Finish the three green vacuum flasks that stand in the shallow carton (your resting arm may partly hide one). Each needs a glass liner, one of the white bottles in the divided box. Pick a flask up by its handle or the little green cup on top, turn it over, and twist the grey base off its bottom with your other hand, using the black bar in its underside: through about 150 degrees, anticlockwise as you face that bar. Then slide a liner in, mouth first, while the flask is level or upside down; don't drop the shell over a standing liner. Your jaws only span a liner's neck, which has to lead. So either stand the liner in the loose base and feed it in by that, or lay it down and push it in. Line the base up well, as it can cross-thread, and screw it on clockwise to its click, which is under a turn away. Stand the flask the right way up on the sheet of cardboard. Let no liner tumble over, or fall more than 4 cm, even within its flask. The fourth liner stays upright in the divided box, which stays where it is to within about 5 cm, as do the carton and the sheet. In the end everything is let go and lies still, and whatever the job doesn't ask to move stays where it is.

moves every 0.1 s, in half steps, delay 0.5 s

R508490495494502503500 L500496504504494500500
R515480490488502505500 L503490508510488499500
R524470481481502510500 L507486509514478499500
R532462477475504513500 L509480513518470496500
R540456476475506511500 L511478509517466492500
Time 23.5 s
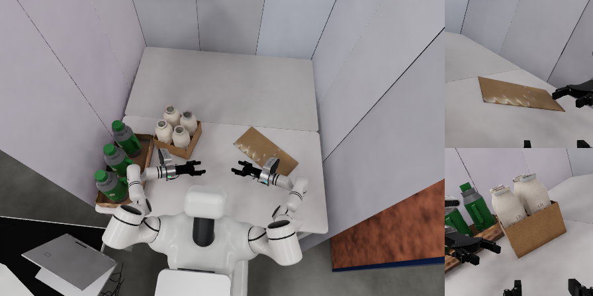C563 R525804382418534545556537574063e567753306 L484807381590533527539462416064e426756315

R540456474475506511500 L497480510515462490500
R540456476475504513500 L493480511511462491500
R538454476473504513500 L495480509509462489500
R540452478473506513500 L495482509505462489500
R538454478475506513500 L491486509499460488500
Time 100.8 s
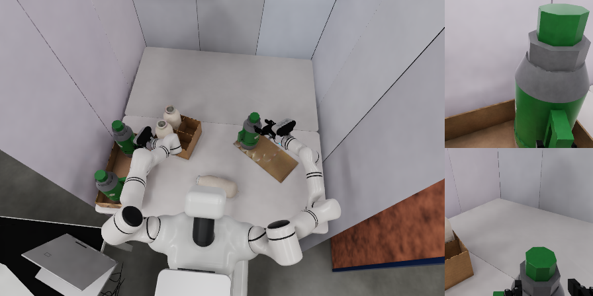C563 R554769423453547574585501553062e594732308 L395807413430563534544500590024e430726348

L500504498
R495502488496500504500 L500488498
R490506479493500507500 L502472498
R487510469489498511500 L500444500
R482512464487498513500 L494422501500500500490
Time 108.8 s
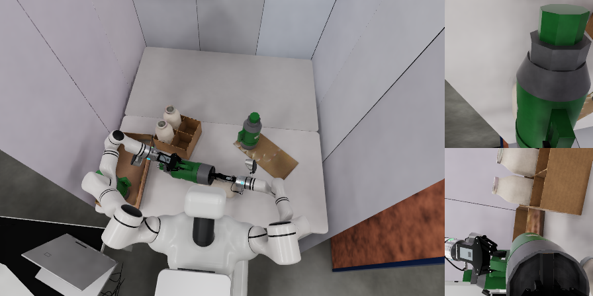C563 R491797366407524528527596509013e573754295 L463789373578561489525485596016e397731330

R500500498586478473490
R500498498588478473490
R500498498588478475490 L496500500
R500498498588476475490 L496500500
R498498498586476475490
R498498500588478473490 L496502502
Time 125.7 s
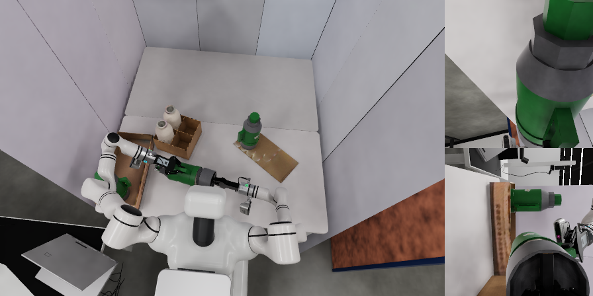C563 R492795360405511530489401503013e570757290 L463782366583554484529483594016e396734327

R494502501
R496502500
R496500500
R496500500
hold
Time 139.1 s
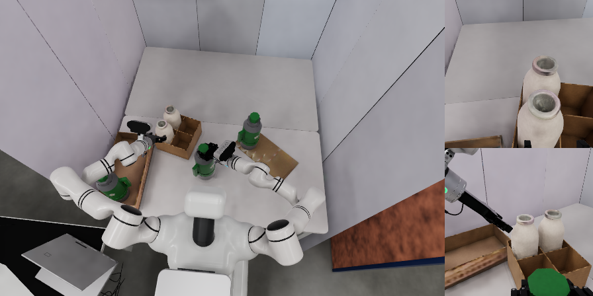C563 R484770391431546556563501577046e585736315 L429782413514573567598500480063e379709322

R527458511502510502490
R545462510500508500490
R554464515502510498490
R560474512504506498490
R563476508504504500490
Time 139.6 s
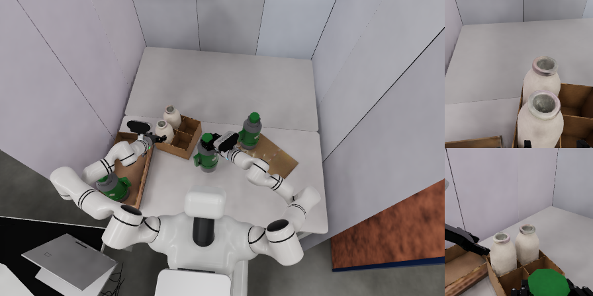C563 R489757396441547565575502566046e581738317 L429782413514573567598500480063e379709322

R575480510502506500490e539490468
R547486507e522496480
R545490506502504500490
R559490504
R577486510
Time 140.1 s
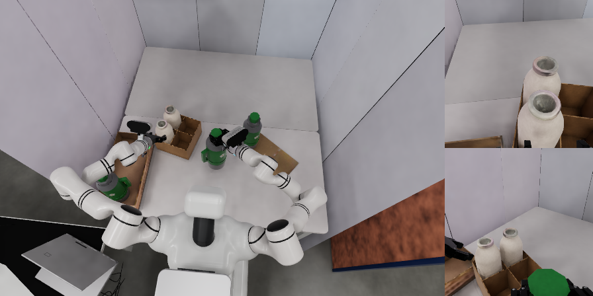C563 R501749398446548570580502560046e586734316 L429782413514573567598500480063e379709322

R553490507
R553492509502506500490
R559488508e521492468
R576488512
R551492507
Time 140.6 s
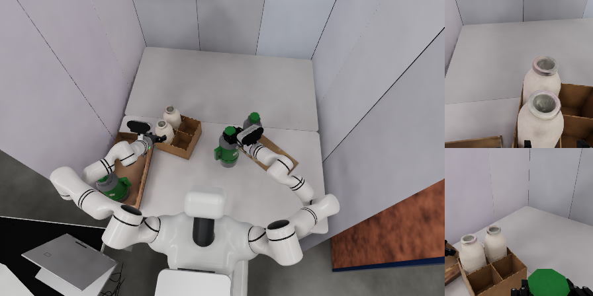C563 R516747400449548571581501558046e594731309 L429782413514573567598500480063e379709322

R549492507502506504490
R560488512504506504490
R578490514502506502490
R551492509
R547490511502504504490
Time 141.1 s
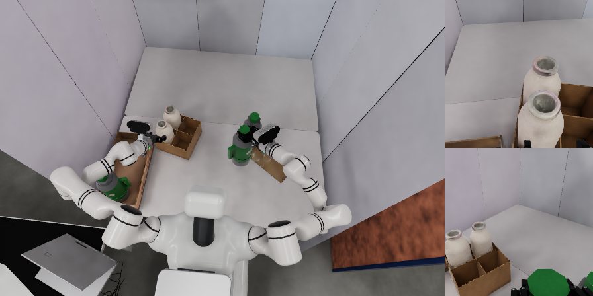C563 R531747401451549572583500556046e601728301 L429782413514573567598500480063e379709322

R558490516504504504490
R576492520502508504490
R547494511500506502490
R544496514502506504490e496510498
R557500522504506504490e492516501
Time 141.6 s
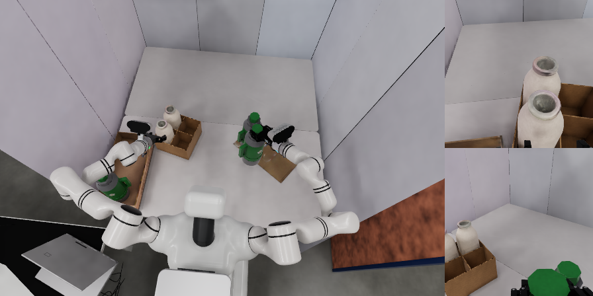C563 R544747403453548574584500554046e604725295 L429782413514573567598500480063e379709322

R567506527502508504490
R555518527500508504490
R548522535503508506490
R527514529503504506490
R511522531504504504490
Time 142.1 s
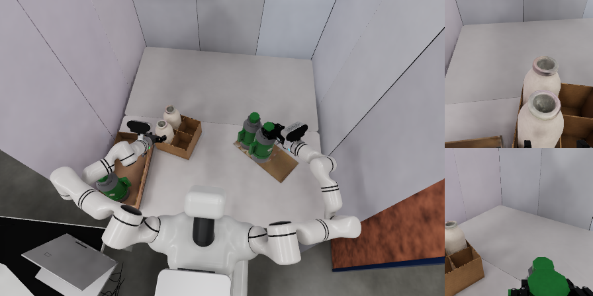C563 R557747405454547576586500552046e605725293 L429782413514573567598500480063e379709322

R504534538504504502490
R505536534
R497536532504502500490
R492542537
R488544525
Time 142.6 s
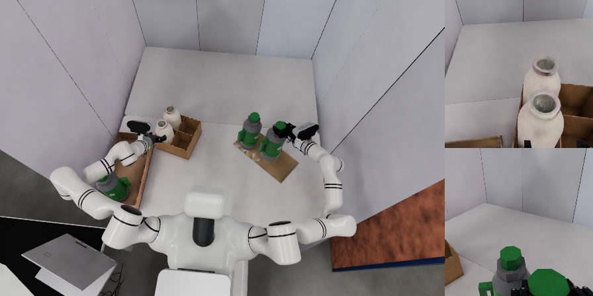C563 R573755412459547578589502546046e603728295 L429782413514573567598500480063e379709322

R489532513
R491516509
R497510506
R496510502
R498508500
